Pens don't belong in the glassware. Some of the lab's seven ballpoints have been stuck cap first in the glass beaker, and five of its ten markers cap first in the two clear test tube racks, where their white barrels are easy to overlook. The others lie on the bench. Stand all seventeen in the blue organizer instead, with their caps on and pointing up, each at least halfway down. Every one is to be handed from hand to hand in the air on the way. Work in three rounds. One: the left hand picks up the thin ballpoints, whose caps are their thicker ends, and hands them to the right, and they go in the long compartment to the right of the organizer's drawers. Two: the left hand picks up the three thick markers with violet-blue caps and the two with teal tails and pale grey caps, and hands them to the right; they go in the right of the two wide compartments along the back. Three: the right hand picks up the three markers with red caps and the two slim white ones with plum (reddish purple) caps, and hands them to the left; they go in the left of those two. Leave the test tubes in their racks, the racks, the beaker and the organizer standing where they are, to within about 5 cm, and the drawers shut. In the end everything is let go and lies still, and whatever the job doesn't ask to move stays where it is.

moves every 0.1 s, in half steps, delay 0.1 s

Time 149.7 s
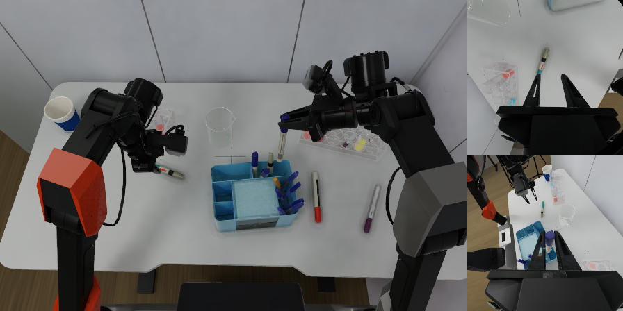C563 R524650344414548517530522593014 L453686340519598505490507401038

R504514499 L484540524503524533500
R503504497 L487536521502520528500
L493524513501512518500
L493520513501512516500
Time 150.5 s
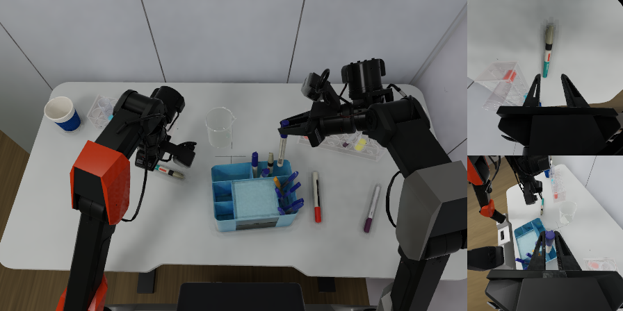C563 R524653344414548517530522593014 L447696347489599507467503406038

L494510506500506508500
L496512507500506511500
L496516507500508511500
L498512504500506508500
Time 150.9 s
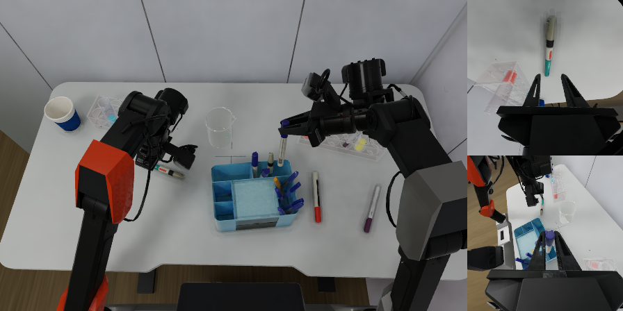C563 R524653344414548517530521593014 L445698348483598508462501407038

L499506501
hold
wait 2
R499508501 L501510501
R499518501 L500520503
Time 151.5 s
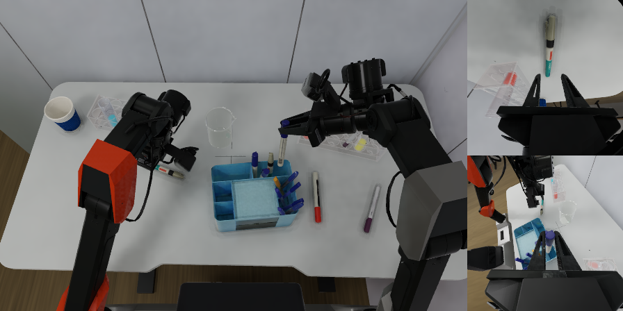C563 R524653344414548517530521593014 L445699349481598508461500408038

R499544499 L496538501500502500500
R497562494 L491552503
R500574489 L490550498
R500576489 L490546498
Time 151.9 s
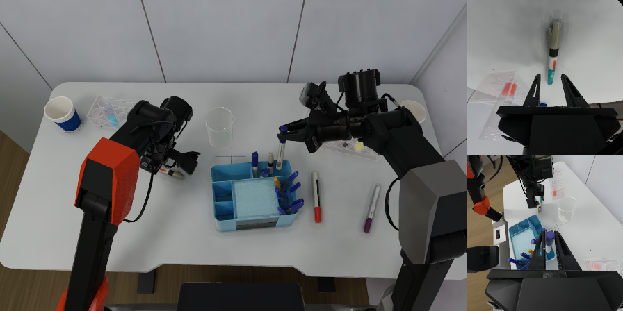C563 R524661344414548518530520593014 L446707350481598509459501409038

R500572489499500501490 L490532498
R500568489 L492520500
R500558489 L493508501500500500462
R499548490 L493504501500500500462
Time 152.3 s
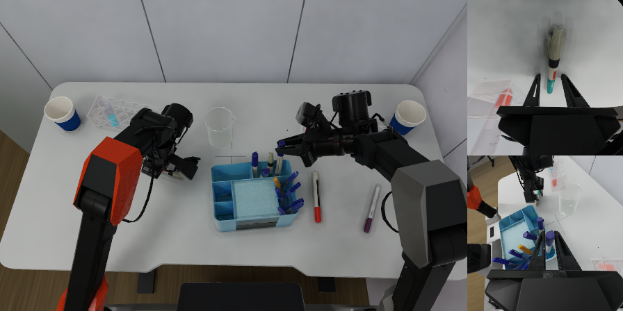C563 R525674343414548518531519593014 L445713350481598509459500409031

R499534493 L496504501500500500477
R497526494 L496504501500500500488
R497514497 L496504501500500500488
R496506498 L496504501500498500488
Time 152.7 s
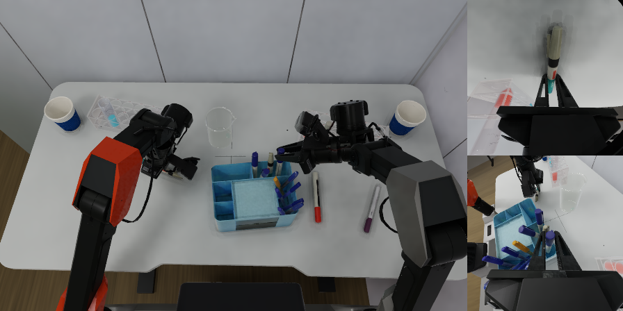C563 R525680342414548518531519593014 L445713350481598510459501409013

R497502500499500501514 L497488500
R497502500499500501512 L499470499499498499490
R497504500499500499509 L513446499503494486490
R497504497 L530428499511492473490
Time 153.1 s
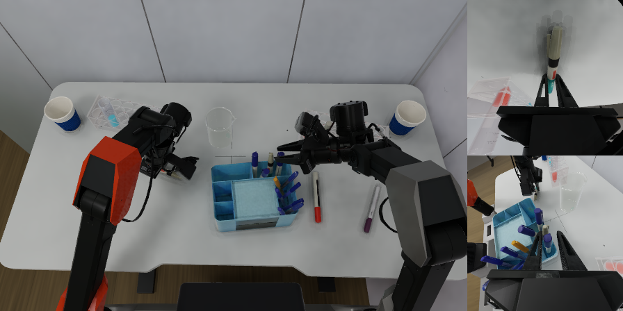C563 R525680342414548518531520593025 L444711349482598507460499409013

R496502498 L521442499512494480490
L527444496510492479490
L541446491508490473490
L533454494508494479490
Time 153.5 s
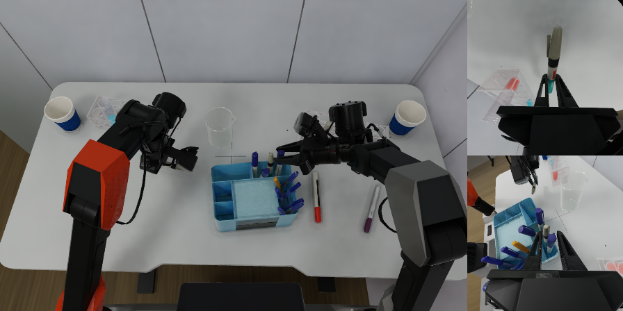C563 R524681341414548518531520593025 L450701348497599511466510406013

R507490499 L537448492510494479490
R511482497 L551446487511490473490
R510482499 L544456491510494479490
R516462496506502506500 L547450488510496476490
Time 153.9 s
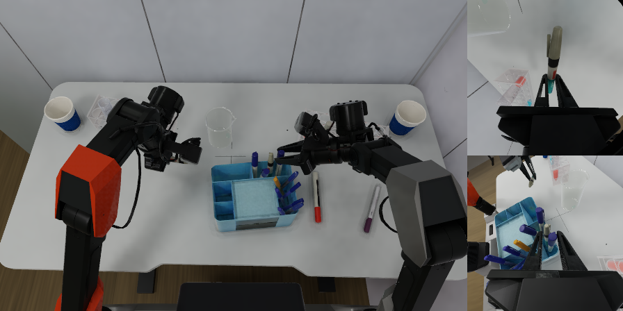C563 R525680341414549517531521593025 L457692347511598517475519405013

R520444492510502510500 L556446483509492469490
R506426486517504517500 L564438480512490466490
R488422478521504522500 L566432479514490465490
R470430471523502525510 L567432478512492466490
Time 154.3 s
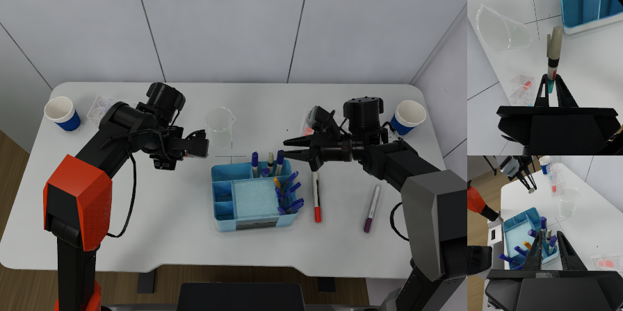C563 R527669340411540523532517593025 L468683345530592524487529405013

R461434468523502525510 L566436479512492466490
R457440466522502523506 L566436479512490466490
R455442468522504523500 L563436476512490466490
R454444469522504523500 L566434476512492466490
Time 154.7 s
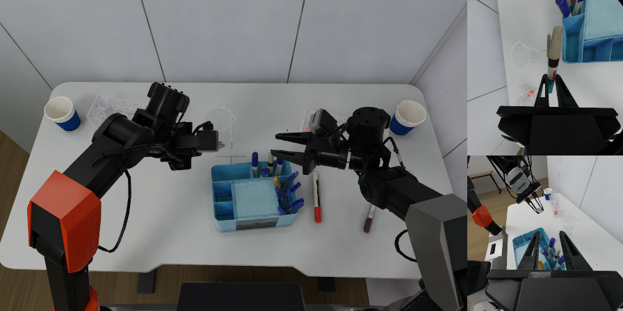C563 R519655335407519530533509594034 L480671342548581534504537407013

R455446471522502523500 L564436475511492465490
R467460477517500517500 L553448477509494472490
R476474481511500512500 L540460478508498479490
R490488490504500504500 L523476486506500489490
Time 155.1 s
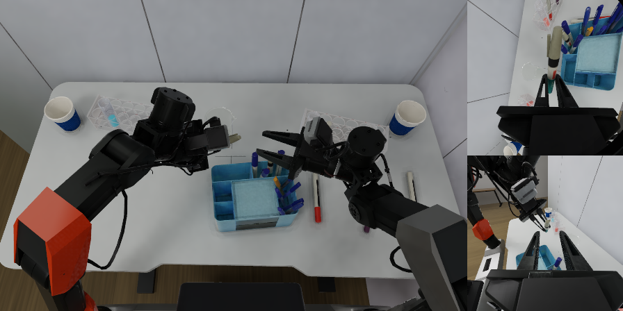C563 R512646331406502534534501594034 L491661339561567543518541410013

R497496494 L509490492
L503494494
L503492494
L503492494
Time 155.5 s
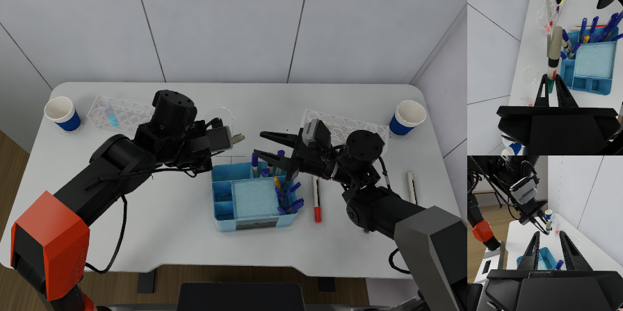C563 R511645330406501534534501594034 L492660338563564543519541411013

L503492494
L503494494
L502496496
hold
hold
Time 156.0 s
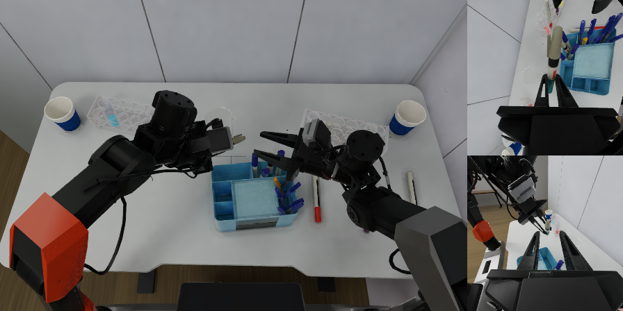C563 R511645330406501534534501594034 L493659338564564543519542411013

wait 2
R491502503
R483502505
R466502511500502497500
R453506514
R452504513
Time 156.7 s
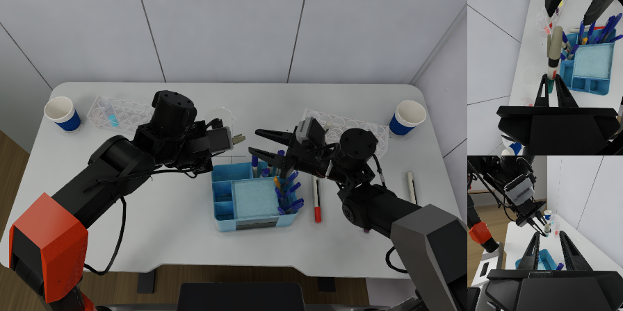C563 R507645331406501535535500594034 L493659338564564543519542411013

R459506512
R470506509
R479504507
R487502504500500497465
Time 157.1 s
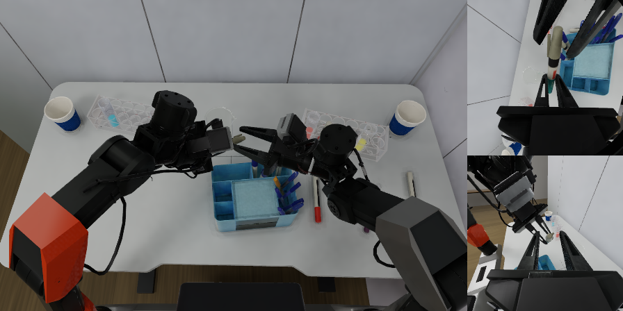C563 R500645333406501535535500594034 L493659338564564543519542411013

R494502503500500497465
R497502500500500500479
R499500501500500500487
R499500501500500500487
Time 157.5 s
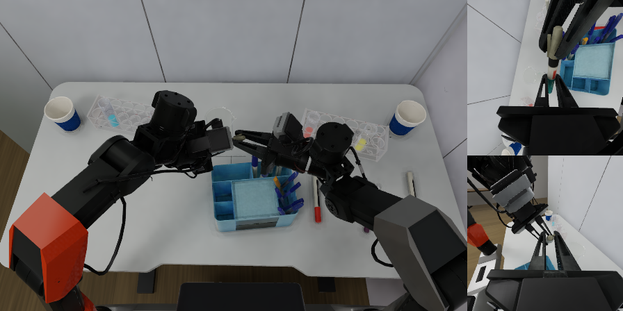C563 R499645334406502535535500594013 L493659338563564544519542411013

R499502501500500500488
L500500500499500501520
L500500500499500501520
L501500501500500500515
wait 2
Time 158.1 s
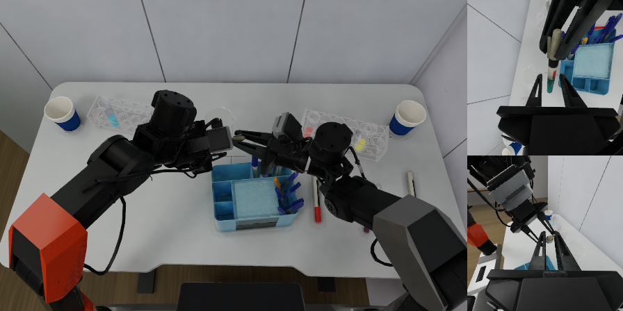C563 R499646334406503535535500594013 L492658338563564544519542411032

hold
hold
L489488491
L478476485
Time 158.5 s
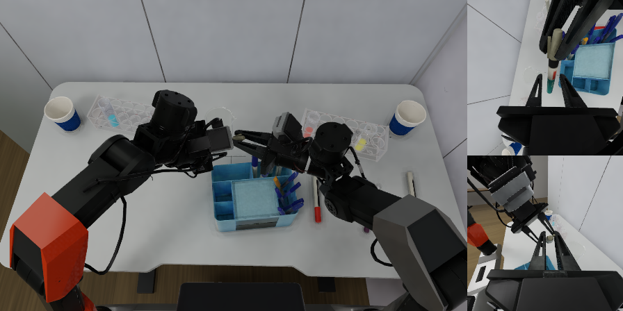C563 R499646334406503535535500594013 L492659338563564543519541411032

R504490499499500499490 L462468478499488490500
R510480499496498496490 L450462476498478480500
R531460501490496490490 L444474476495474477500
R551446504488496487490 L451484480493472479500
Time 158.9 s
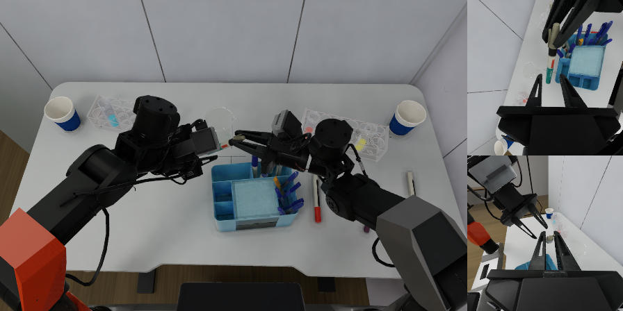C563 R500645334406507533533503594013 L486654333564560548530537412032

R544452505493500493490 L468496487496482487500
R551470510492500491490 L471500489497484489500
R563492511485496484490 L466498491495478486500
R566492520486498486490 L466496491496480487500
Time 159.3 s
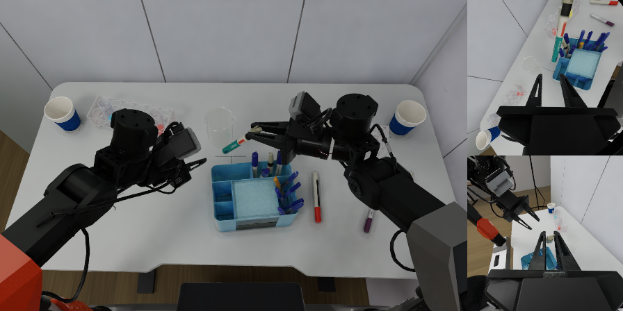C563 R509639334406518529531507595013 L480653330564555554546529416032

R566496520486498488490 L468492489498482486500
R569508520483498485490 L464496488496478484500
R562510521483500485490 L466498488496480487500
R562514521483498485490 L466496488498480486500
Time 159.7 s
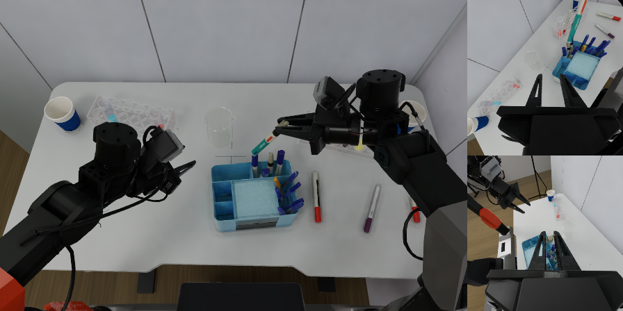C563 R522639337408531524529514595013 L475652328562551560559521422032

R563520520483496485490 L465496489495478483500
R557522523483500488490 L468498489495482486500
R538530519486500491490 L470496492497484489500
R522534512489498494490 L473498492499484490500
